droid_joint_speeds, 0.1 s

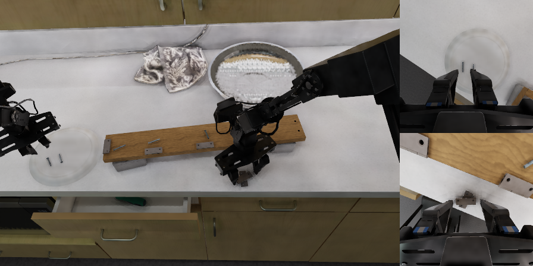R joints 22 45 13 1 32 -1, 378 -144 18, 0 0 -100, 36 -93 0, 62. L joints 8 40 6 17 23 -33, 509 382 82, 34 16 -93, 44 -90 1, 26. Camera -6 -18 715, 61 -3 -79, -13 -99 -6

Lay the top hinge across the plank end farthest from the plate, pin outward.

[0.00, 0.01, 0.00, 0.00, -0.01, 0.00, 0.03, 0.01, 0.09, 0.00, 0.04, -0.08, -0.06, 0.59]
